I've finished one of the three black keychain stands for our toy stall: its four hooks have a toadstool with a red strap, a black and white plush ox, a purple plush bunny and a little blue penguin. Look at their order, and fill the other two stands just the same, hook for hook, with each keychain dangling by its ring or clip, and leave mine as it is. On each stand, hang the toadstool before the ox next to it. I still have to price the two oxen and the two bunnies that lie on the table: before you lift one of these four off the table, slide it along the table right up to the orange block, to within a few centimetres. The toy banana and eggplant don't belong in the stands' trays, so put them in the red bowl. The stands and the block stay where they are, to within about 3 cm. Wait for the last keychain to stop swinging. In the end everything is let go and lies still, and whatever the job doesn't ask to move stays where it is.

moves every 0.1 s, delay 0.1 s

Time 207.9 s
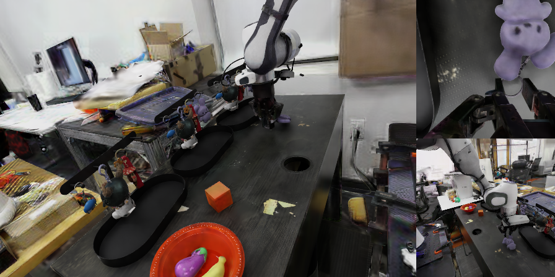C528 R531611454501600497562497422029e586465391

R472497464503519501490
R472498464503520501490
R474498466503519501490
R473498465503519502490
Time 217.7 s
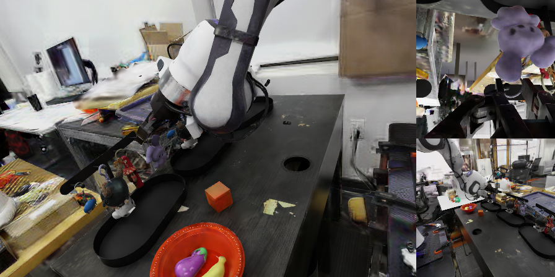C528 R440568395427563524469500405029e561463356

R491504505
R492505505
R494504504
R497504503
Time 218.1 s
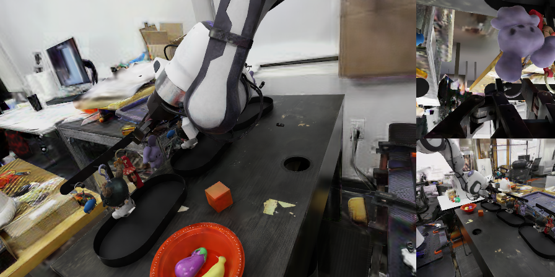C528 R437569396426563524469500405029e560464357

R498503502
R499503502
R500503502
R500503501
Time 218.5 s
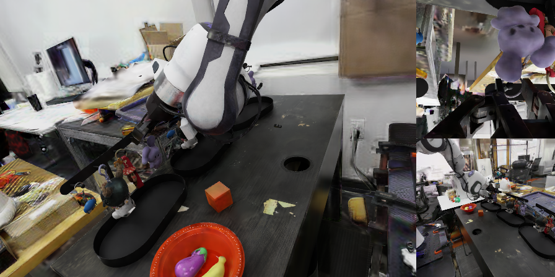C528 R436569396426563525468500405029e560465357

R500502501
hold
hold
hold
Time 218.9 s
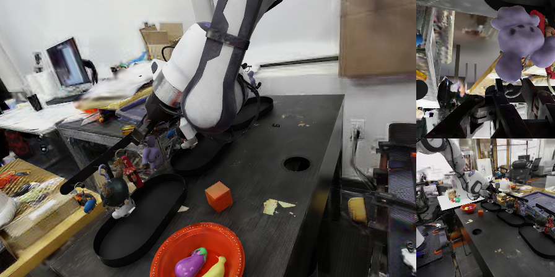C528 R436570396427564524469500405029e560465357

hold
hold
hold
hold
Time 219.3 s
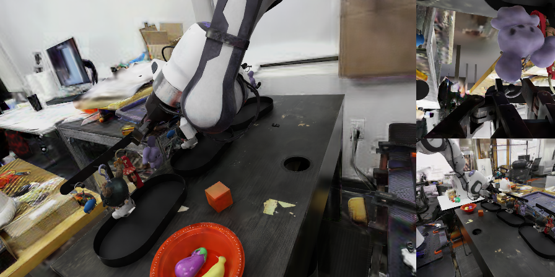C528 R436570397428565524468500405029e560465357

hold
R500500499500500500517
R500500499500500500517
R500500499500500500517
R500500499500500500510
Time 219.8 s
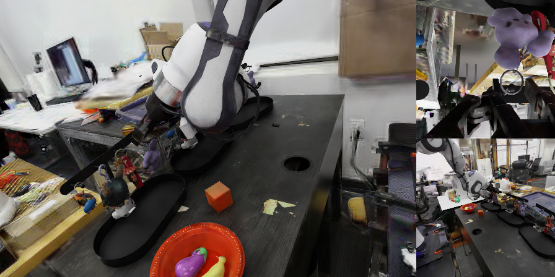C528 R436570397428565524468500405040e560465357

hold
hold
hold
hold
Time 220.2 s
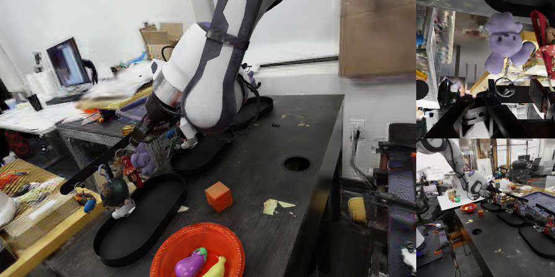C528 R436570396428565524469500405046e560465357

hold
hold
hold
hold
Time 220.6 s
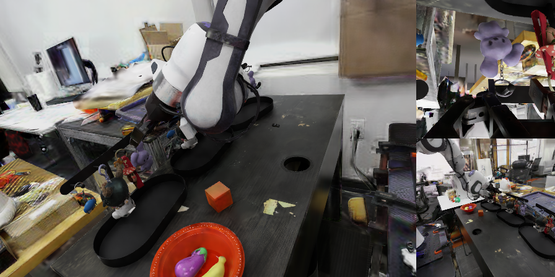C528 R436570396428565524469500405046e560465357

hold
hold
R507497498
R513495495
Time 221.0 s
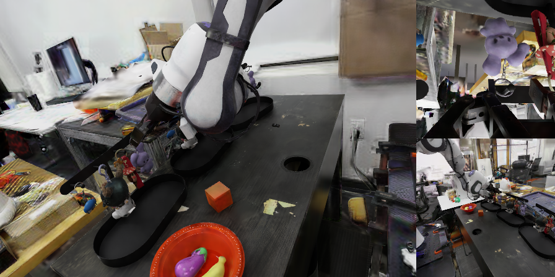C528 R436570396428565524469501405046e560465357

R525490490
R537485486
R547481482
R555479480
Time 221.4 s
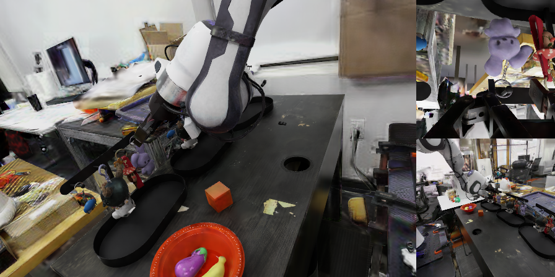C528 R440569395428565524469501405046e561462356

R549482483
R552483483
R551484483
R550485483
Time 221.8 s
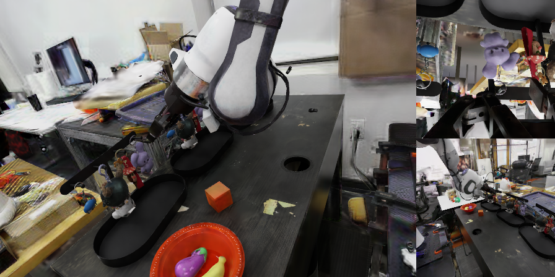C528 R451566391428565524469501405046e567456354

R540487486
R536487488
R532488489
R529488490
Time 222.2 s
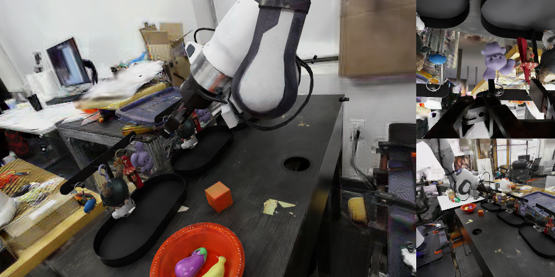C528 R461564388429565525469501405046e572451353

R527489491
R524489492
R521489493
R519489494
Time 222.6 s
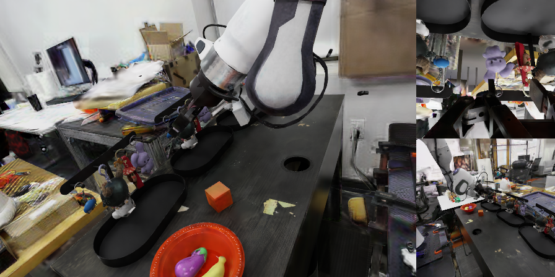C528 R466564386429566524469501405046e575448352

R518489494
R518489494
R516490495
R514490496
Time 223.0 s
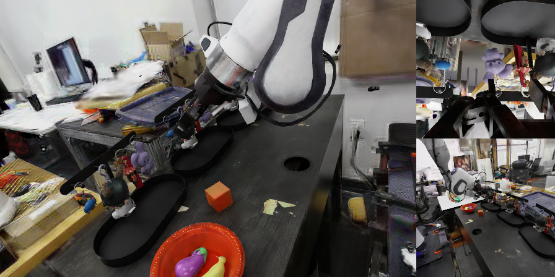C528 R469563385429566524469501405046e577447351

R511491497
R509491498
R508492498
R507492497500500503500
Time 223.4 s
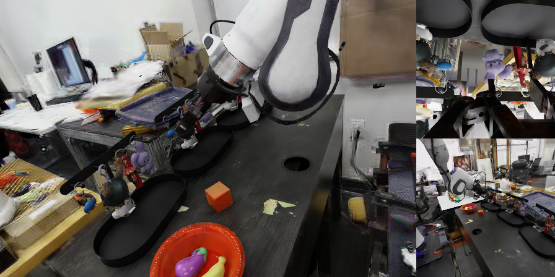C528 R470563385429566524469501405046e579446351

R506493497
R505495497
R503497499
hold
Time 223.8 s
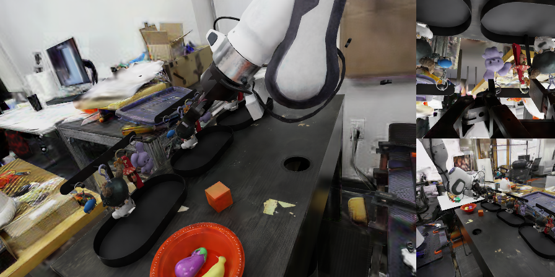C528 R472561385428565524469500405046e580445350

hold
R498501501
R498502500
R498502500
R498502500
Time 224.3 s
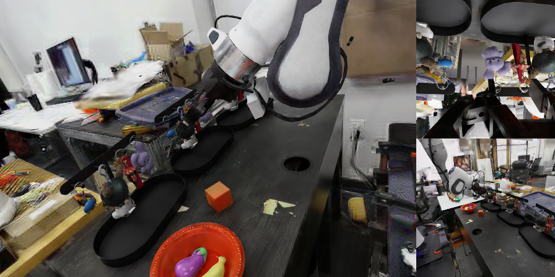C528 R472560384428565524469500405046e581445350

R498502501
R498502501
R498502501
R498502501
R498502500
R498502501
R498502501
R498501501
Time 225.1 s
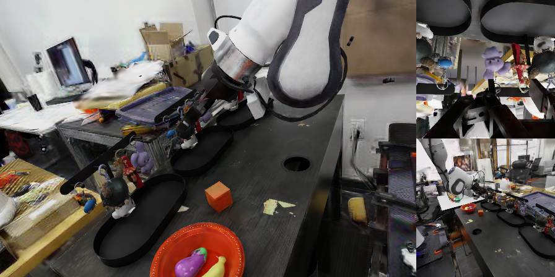C528 R473561384428565524469500405046e580445350

R498501501
R498500501
R498500501
hold
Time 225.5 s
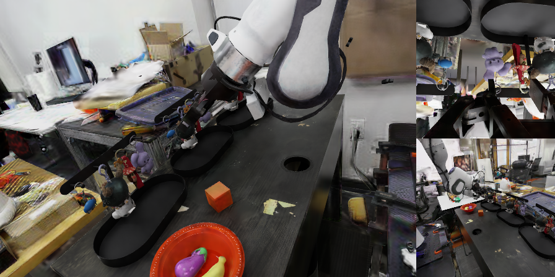C528 R472561385428565524469500405046e580445350

hold
hold
hold
hold
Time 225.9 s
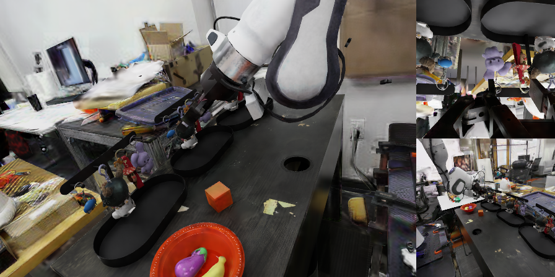C528 R472561385428565524469500405046e580445350

hold
hold
hold
hold
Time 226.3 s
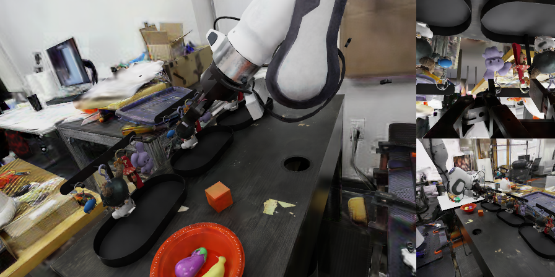C528 R472561385428565524469500405046e580445350

hold
hold
hold
hold
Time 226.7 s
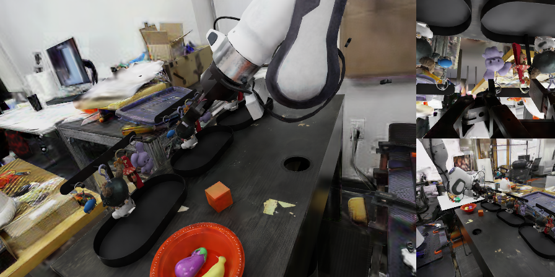C528 R472561385428565524469500405046e580445350

hold
hold
hold
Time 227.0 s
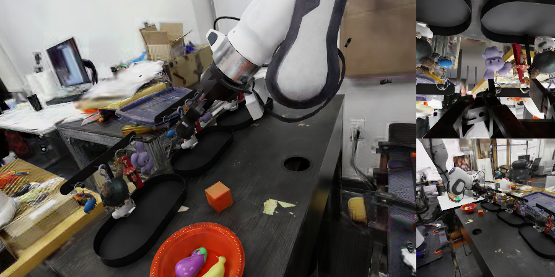C528 R472561385428565524469500405046e580445350

hold
hold
hold
hold
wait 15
done
